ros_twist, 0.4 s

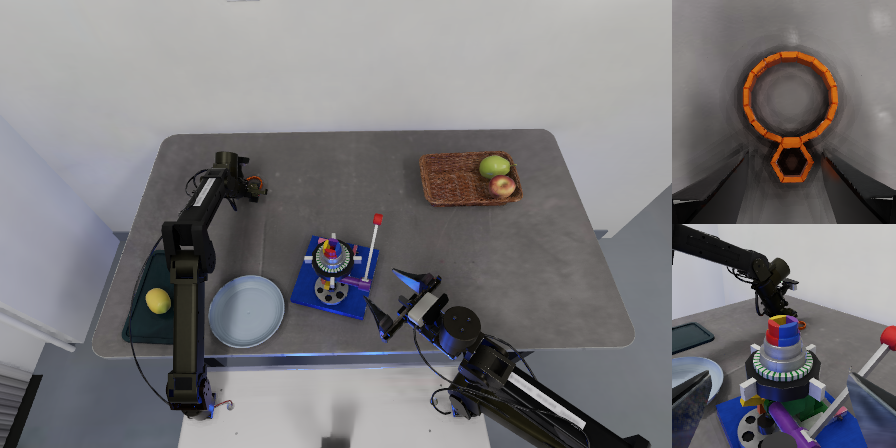R 193 -115 240, 71 70 -12, 70 -71 -1, 83. L 616 267 14, 49 -9 -87, -18 -98 1, 44. Camera -121 -34 986, 53 2 -85, -1 -100 -3

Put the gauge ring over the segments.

right_twist: {linear: {x: 0.000, y: 0.000, z: 0.000}, angular: {x: 0.00, y: 0.00, z: 0.00}}
right_gripper: {position: 0.084}
left_twist: {linear: {x: 0.001, y: 0.003, z: 0.000}, angular: {x: 0.01, y: 0.00, z: 0.01}}
left_gripper: {position: 0.036}
